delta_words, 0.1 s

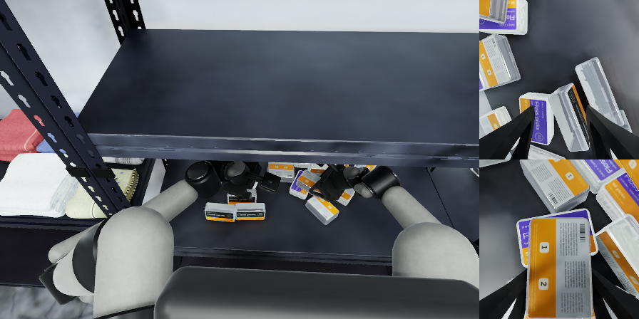R 231 731 490, -45 81 37, 63 -1 78, 56. L 26 680 447, 36 92 15, -39 29 -87, 51. Camera 783, -1 78 63, 100 1 0

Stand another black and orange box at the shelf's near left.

R up 10 near 2 tipaway 0 close 41 L right 13 up 3 near 17 tipaway 10 cw 14 tipleft 2 open 1
